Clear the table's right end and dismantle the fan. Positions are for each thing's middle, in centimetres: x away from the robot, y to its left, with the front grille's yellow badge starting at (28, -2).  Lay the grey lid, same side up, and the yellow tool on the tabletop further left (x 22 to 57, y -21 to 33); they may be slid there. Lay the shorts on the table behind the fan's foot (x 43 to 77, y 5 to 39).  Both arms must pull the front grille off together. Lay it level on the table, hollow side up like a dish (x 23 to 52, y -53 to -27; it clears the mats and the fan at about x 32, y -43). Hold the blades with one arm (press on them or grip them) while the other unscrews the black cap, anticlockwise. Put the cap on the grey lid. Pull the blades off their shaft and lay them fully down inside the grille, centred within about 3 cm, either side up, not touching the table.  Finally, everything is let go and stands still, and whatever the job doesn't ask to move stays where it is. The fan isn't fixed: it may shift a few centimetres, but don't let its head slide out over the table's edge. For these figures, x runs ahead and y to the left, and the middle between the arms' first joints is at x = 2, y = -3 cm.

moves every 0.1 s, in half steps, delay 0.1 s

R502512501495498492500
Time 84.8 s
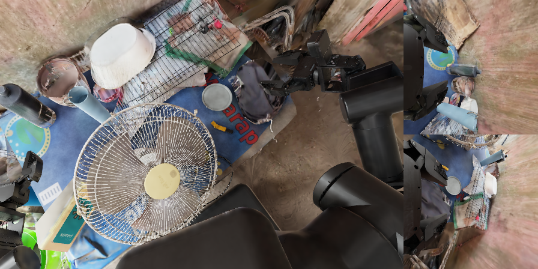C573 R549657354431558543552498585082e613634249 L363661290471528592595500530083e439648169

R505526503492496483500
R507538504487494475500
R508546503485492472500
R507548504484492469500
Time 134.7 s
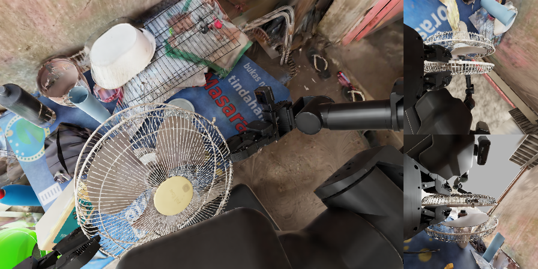C573 R516652282419478446450575543027e618599291 L443634236578519560551426457024e423608128

R499468506502502504485 L509474505506504499490
R504440509506504506490 L506448513508506498490
R506408513511504509490 L503418521514512500490
R509394512514502508490 L500406526519514500490
R507384516519502512490 L498400529523516500490
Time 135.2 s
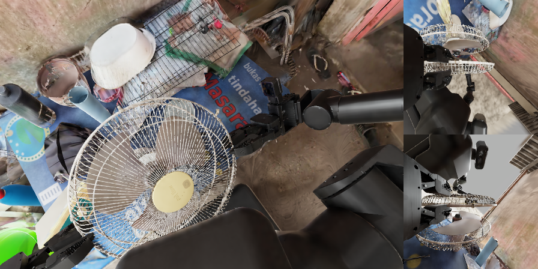C573 R517639285419478446449571548026e619589293 L444623239581515557548428450023e419606130

R506386518520502513490 L499400532526516500490
R502390520524504515490 L498402534529518502490
R501392522528504515490 L498406534532520506490
R497400524530504516490 L496416533534520507490
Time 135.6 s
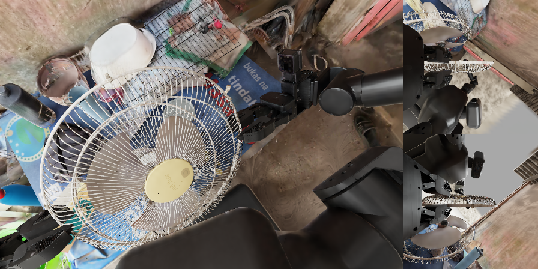C573 R518617289420479445444558559024e618568294 L443603246587505549542441431021e409597138

R495408527532504517490 L497426531534520507490
R493420526532504517490e490446486 L495438530531518507490
R490428527533504516490e491454488 L495446530530518509490
R489436526533504516490 L494452529530518512490
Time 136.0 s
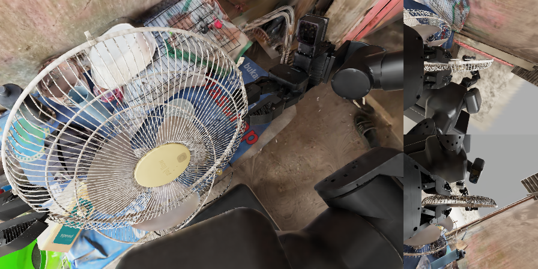C573 R518599294420483442440535572023e616554291 L441586253593499536533465412019e400579148

R488438528533504516490 L495458527530518512490
R486442531534504517490 L495464527530516512490
R486444531534504517490 L495466527529516513490e491436565
R486448531534504517490 L493468526529516513490e493446564
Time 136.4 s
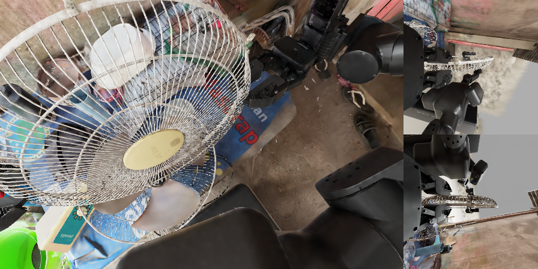C573 R516588299421488440439512578022e616551289 L439577258597500524524489404017e397565160

R486452531536504518490 L492472528530514516490
R486458531536504518490 L492476528530512516490
R484460533535504519490 L492476528533512516490
R484464533535504519490 L492482528533510516490
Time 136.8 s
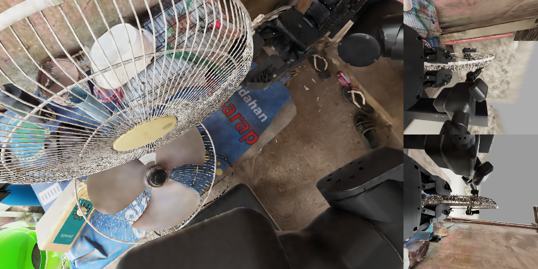C573 R514581305421494439440486579022e617554290 L436571263598507516515513402016e396558171

R483468534537502520490 L492486528532508517490
R482476533537502520490 L490494527532506517490
R482482533535502519490 L490498527533506518490
R481486531535500519490 L491504523532504517490
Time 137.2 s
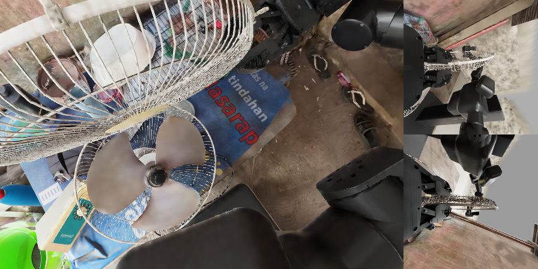C573 R511578310422500438443460572021e617567294 L434569268598517514507537408015e396556179

R480486532535498519490 L491506523532502517490
R482486533536496518490 L491506523533500516490
R483480534536496518490 L492504524533500516490
R482468536535494519490e434596539 L492502524532498513490
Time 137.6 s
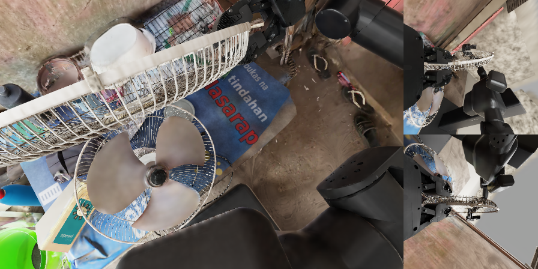C573 R507581315424510435444439556019e612590299 L431571272595525518500558419015e395558184

R483474532536492518490 L492504521531498514490e496516514
R480484528535490512490 L491506518529498513490
R481486526535490512490 L492502516531498514490
R481486526536490510490 L492502516529498513490
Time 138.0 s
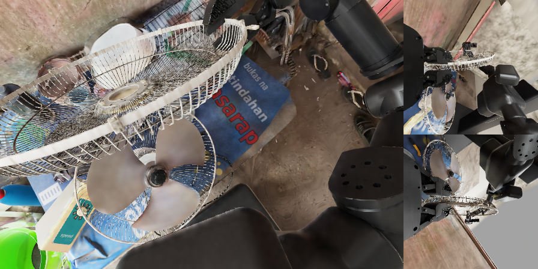C573 R504579320428522434445423534017e599602307 L429573275591532525493574433015e395559186

R481488526535488508490 L492502516529498513490
R481488526535490508490 L492504516528498512490
R480490525535490508490e449468532 L493502515528498512490
R481492523536490506490e473436528 L494504513527498514490
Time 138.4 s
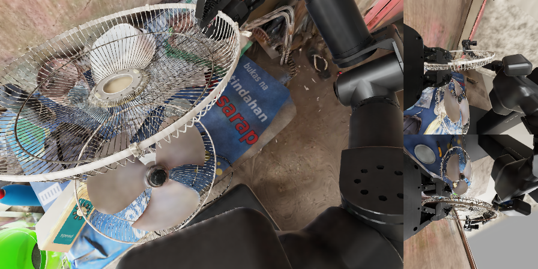C573 R501580325433537435446416508014e587600313 L427574277587536533484584448015e395560188

R481494523536490503490 L493504512528496515490
R481496523537492502490 L494504510528498515490
R481496519534494502490 L492504509525498513490e494524494
R487494513522496502491 L497500505515498507490e493526493
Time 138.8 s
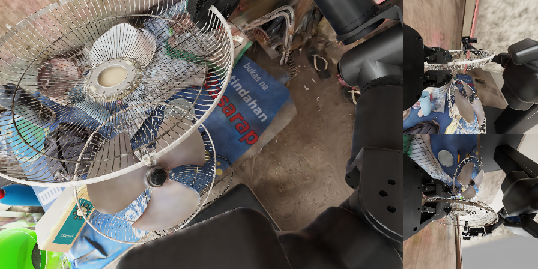C573 R498581329437553443447417483010e583588317 L425576279582540541474590464015e394561188

R489494510518498502492 L500496504514498504490
R489496510518498502492 L500496504514498504490
R488496509518496502492 L498496503514500504490
R489496507515496502492 L498496503514500504490
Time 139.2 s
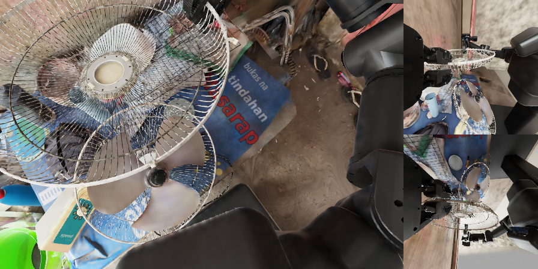C573 R496581332438560449447420471009e581582318 L424577280579541545470591471014e394565186

R490496508515498502492 L500496504514500504490e495522492
R489498507515498502492 L500494504513498506490e495524490
R491496504512498503493 L501494503511498502490
R494494501508498503493e500480500 L502490501507500500490
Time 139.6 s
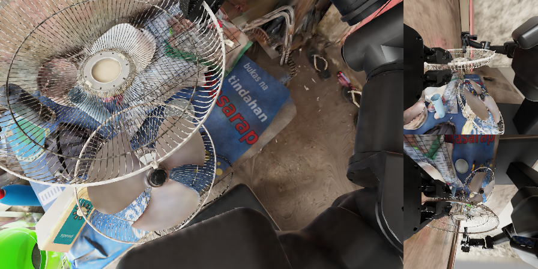C573 R495582333439564454447423464009e579579319 L423578281577541549466591477014e393567185

R496494500e501482498 L504490500
R498494499 L506488501
R498494499 L506490501
R498492499 L506490501
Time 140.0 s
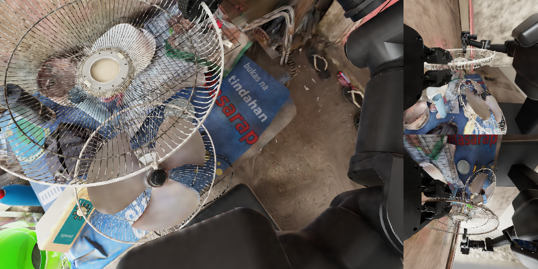C573 R494582333439566455447424461008e579577319 L423578281576541550465591478014e393568185

R498494499 L506492501
R498496499 L504492500
R498496496 L504492500
R498496496 L504492500
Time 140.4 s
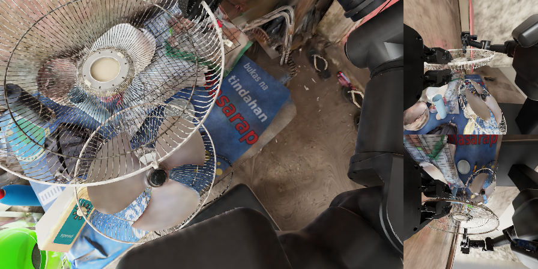C573 R494582333439565455447424462008e579577319 L423578281577541550466591478014e393568185

R498496496 L504492500502500497532
R498496496 L504492500502500497532
R498496496 L502498501500502500527
L496508500499500502511
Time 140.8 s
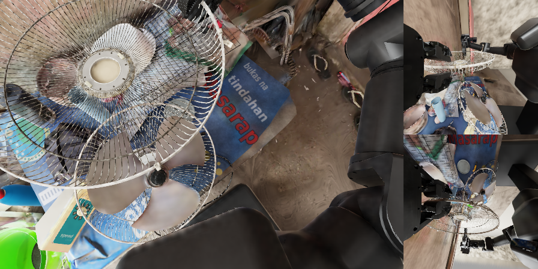C573 R494581333439565455448424462008e579577319 L424576281578539550467592480042e393568185

L497506501
hold
hold
hold
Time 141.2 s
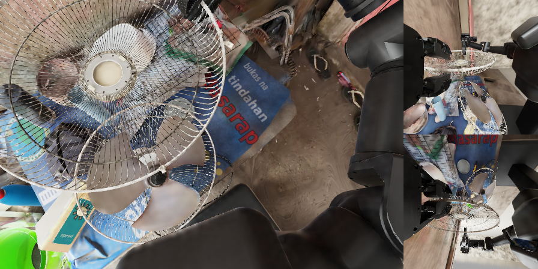C573 R494581333439565455448424461008e579577319 L423577281577539550467592479045e393568185

L476488485
L453476469
L458482476
R517514506497506501492 L460492473494494499500
R535524508498510503492e552496485 L453496462489490495500
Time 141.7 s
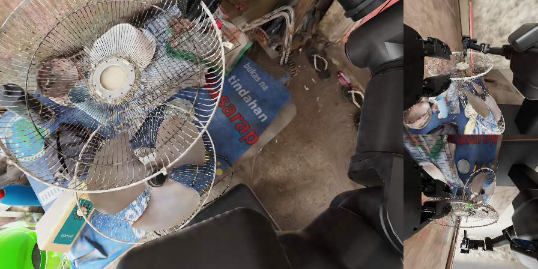C573 R495581333438564455448423462009e581577318 L416573275577539550468592478045e393568183

R538528512500510500492e550494484 L457494464491488495500e496520460
R543532510499512497492 L480510478490486494500e497526451
R550538507499514502492 L500520486487484490500
R564546511499516502492 L501530484485482491500
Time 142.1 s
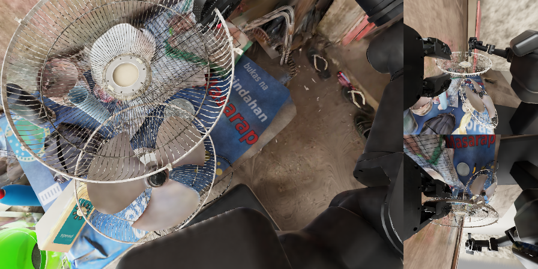C573 R504588335433563461446422468009e592577314 L410574270574539555476591467045e393570175

R561546507497516501492 L502528482486482492493
R560544506498518503492 L503528483486482492493
R560544506499518502492 L503530483485482491494
R537526504499510502492 L502518489491488495500
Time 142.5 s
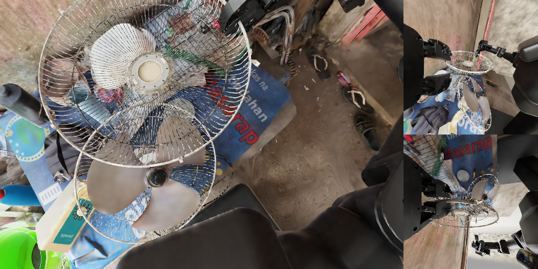C573 R514596337428562468444421474009e604579308 L410579268570540560486589457040e394573164

R537526502499510502492 L502518489491488495500
R547534503499514502492 L503524488488484493500
R566546508498520499492 L503530483485482491500
R537528502499510502492 L504518490491490495500
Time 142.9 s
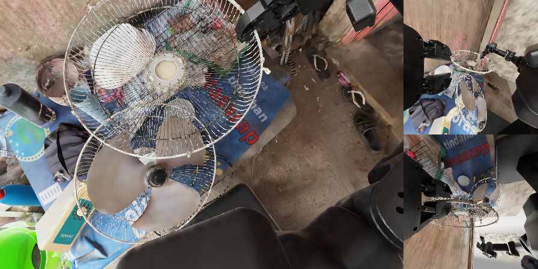C573 R525604338424561476442421481009e613578300 L411584265565541564497585448038e397576155

R538526500499510502492 L504518490491490495494
R547534501499516502492 L502524489488484493494
R565546505498522499492 L502528485486480489495
R538530500497512501492 L504516490493488493500
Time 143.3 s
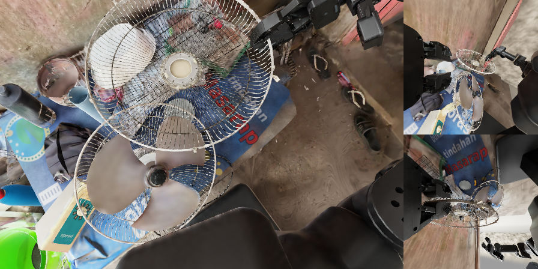C573 R534610339422560484442420487009e621576292 L411589263560543567508580441033e400579148

R536528499499512502492 L502516489491490495500
R548536499499518502492 L502522489488486493500
R565544505498524499492 L502528485486482492500
R535524500500512500492e519482465 L502516489491488495500
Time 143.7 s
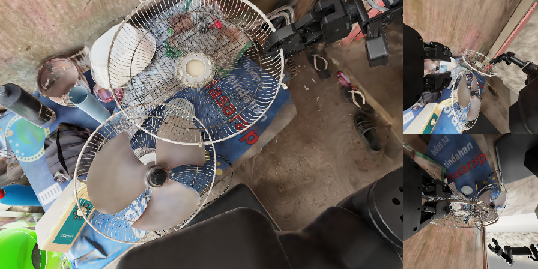C573 R544617339420559492441419495009e626574283 L411593261556545569519575436033e403582142

R535522496500512500492e518478459 L502514489491488495494
R549528493500520500492 L502522489488484493494
R570542494499526497492 L504528486486482492495
R537526493500514500492 L504516490491490495500
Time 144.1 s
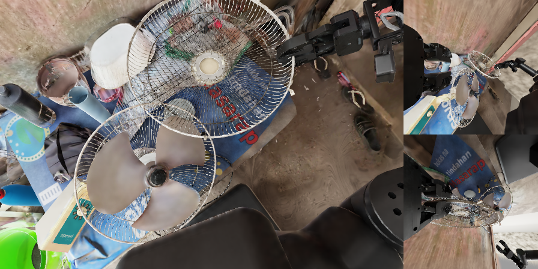C573 R552622338420559501441420500009e631572274 L412596259552547571528569434028e407584137

R533516488499512502492 L505516491491490495500
R550518484499518502492 L506524490488484493500
R573530481501524498492 L508528486486480492500
R541518488500514500492 L505516491491488495500
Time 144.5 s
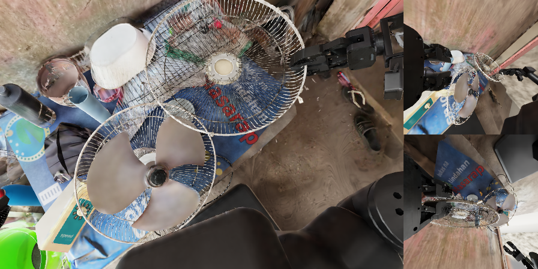C573 R564627335421559512441420509009e634571262 L413601257546551573540561432027e411587133

R535514482499514502492e507490455 L509514494491490495493
R545516476499518502492 L511522493486484492493
R568530469499522497492 L516526489485482491495
R539520479500512500492 L511514493491490495500
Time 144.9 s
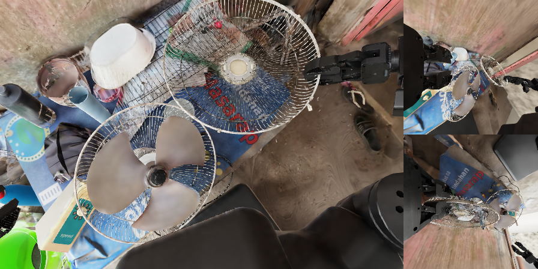C573 R573631331422560521442420515009e636570250 L415605256542555573550553431021e414588129

R534514479502512501492 L513514494491490495500
R543520472500516500492 L516520493488484493500
R562532465498522499492 L522524490486482492500
R533518478500514500492 L513514494491488495500
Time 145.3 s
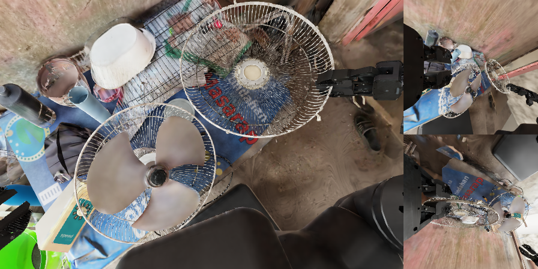C573 R582635325425560529445420522009e636572239 L418608254537558572559545433021e416589127

R522526476502512501492 L517514496491488495494
R523540467502512501492 L522518495488484493494
R534554457498516499492e489516442 L530522493485482491495
R519556465499514502492e490518451 L529520495485482491495
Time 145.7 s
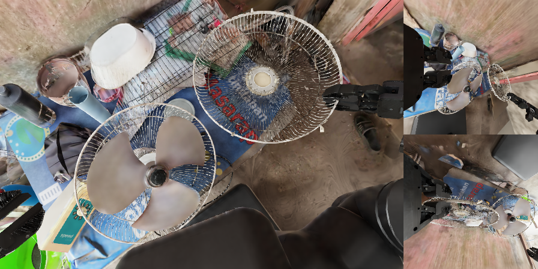C573 R588643319428560536446420526009e634575228 L422612253533562571569536437016e417588127

R511562467499510502492 L534518495486482492500
R507568466499508502492 L535516496486484492500
R502538482 L521510497493490496500
R500542486502504501492 L520508498493490496500
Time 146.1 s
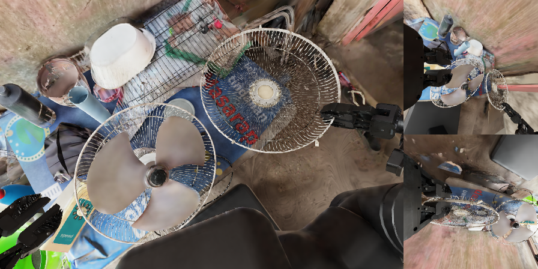C573 R590653314430560539448420530009e633580221 L427615252530566569577526442013e415587128

R502556485502506501492 L524514499488484493500
R505572477499506502492e492532483 L534518498485484493500
R500540488e497514493 L520510498490490496500
R503544492500504500492 L521508497491490495500
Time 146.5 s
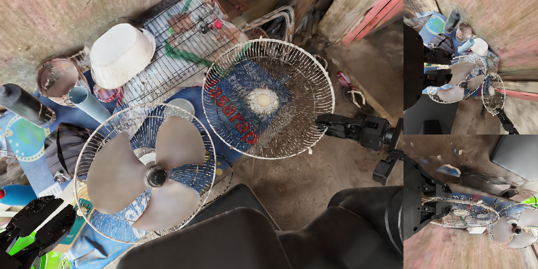C573 R590665310431559542450419531009e631587218 L433619251526570566584517449013e411584132

R505560491 L524514499488484493500
R507576485498504499492 L533518497486484492500
R503544492 L518508497491490495500
R502542497 L526514495488486493494
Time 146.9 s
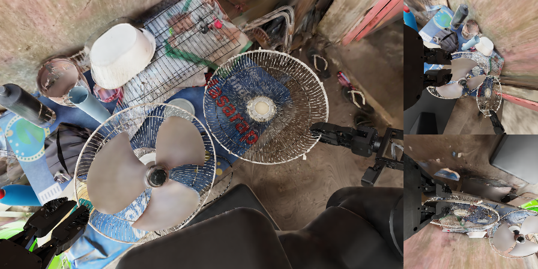C573 R591675308432560542449420532009e630592218 L437621251523574564590509457013e407581137

R503556495 L538524495481476488494
R503556495 L548542499477476484490
R500536500e503510511 L539552505479476485494
R498518503e504500509 L527540502486486489500
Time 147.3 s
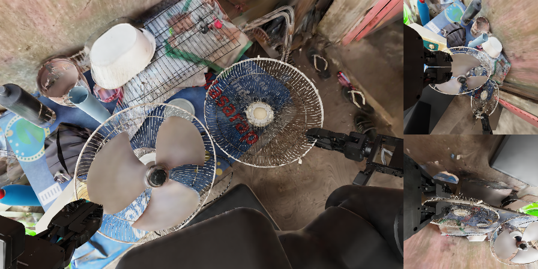C573 R592685308432559543450419532009e630597219 L444628252518580558597497474000e402577145

R502516497 L510534506493496496500
R503514495 L492532516
R503512499499502497492 L492534516
R499508502 L494528513
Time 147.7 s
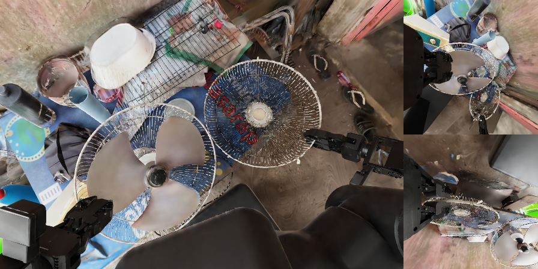C573 R592687307432560543450420532009e630597220 L445634254518581556597495476000e400577149

R500506500 L495524511
R500506500 L496516507
R501510498498500496492 L499508502
R503514499495500492492
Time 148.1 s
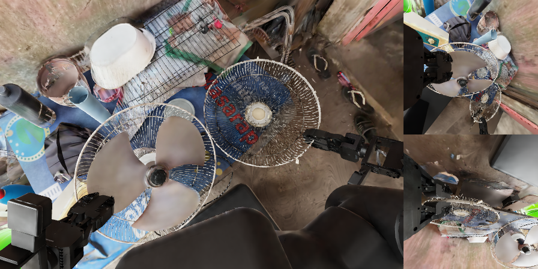C573 R591688308433560543450420533009e630598220 L444637255519581556597494476000e399577150

R500516500495500492492
R502512497499498494493
R500514496497498493493
R502516497495498492493
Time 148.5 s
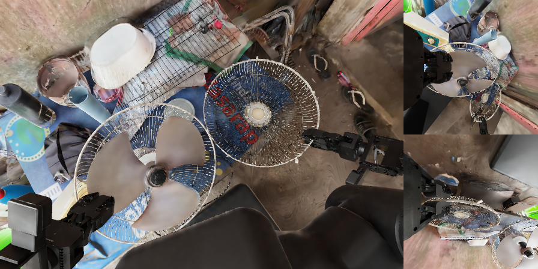C573 R591690308435563542447422534008e630598221 L444637255519581556597494476000e399577150

R502514497496500495493
R503512495
R503512495499500494493
R503510495
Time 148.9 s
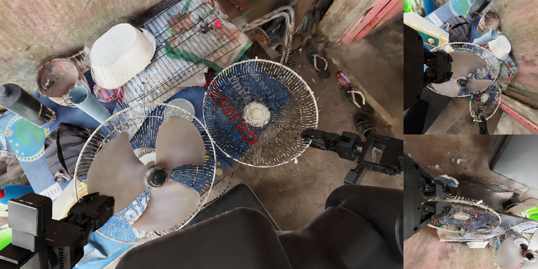C573 R591691308436564542446423535008e630598221 L444637255519581556597494476000e399577150

R503508495
R504508493
R506508494
R506508494
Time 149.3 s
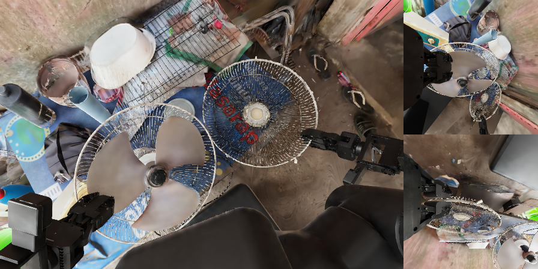C573 R591691308436565542445424535008e630598221 L444637255519581556597494476000e399577150

R505506496
R504504498
R504504498
R502502497
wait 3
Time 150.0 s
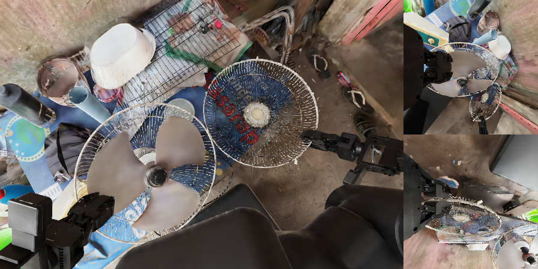C573 R591692308437566541445425535008e630598221 L444637255519581556597494476000e399577150

hold
R500500500500500500530
R500500500500500500530
R499500502499500502525
R499498502499500502511
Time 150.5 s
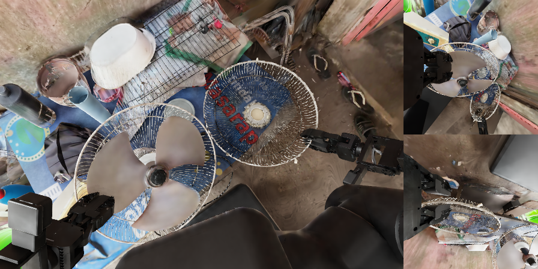C573 R592692307437566541444425536033e630598221 L444637255519581556597494476000e399577150

R496498502
R500500500
hold
hold
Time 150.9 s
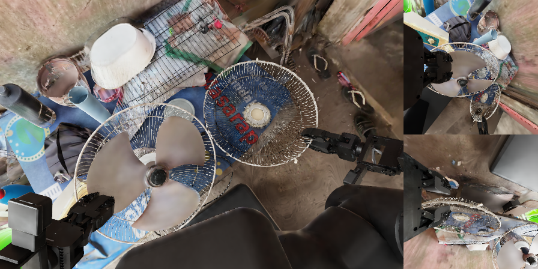C573 R592692307437566541445425536036e630598221 L444637255519581556597494476000e399577150

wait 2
R496500502
R495498504
R517472492
R536446480
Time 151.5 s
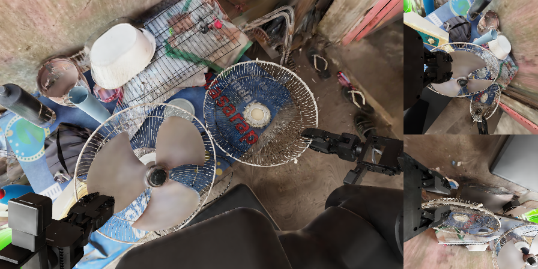C573 R592690307436566540445424536036e630595221 L444637255519581556597494476000e399577150

R534424467492502502500
R516410463484502507500
R481418467474502512500e514412516
R453434473467504515500e515412533
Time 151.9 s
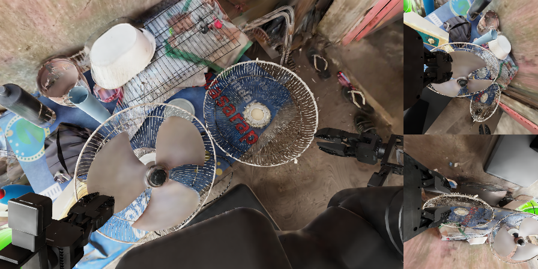C573 R595674301433566535451426545036e632583220 L444637255519581556597494476000e399577150

R437452473467502515500
R441464473469502512500
R455474482478502510500
R449480483478502510500
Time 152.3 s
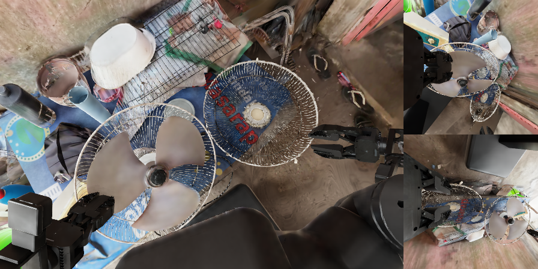C573 R583665296427564523459432561036e634571227 L444637255519581556597494476000e399577150

R441482482475504510500
R442484480478500510500
R443488479477502511500
R434488481474504512500
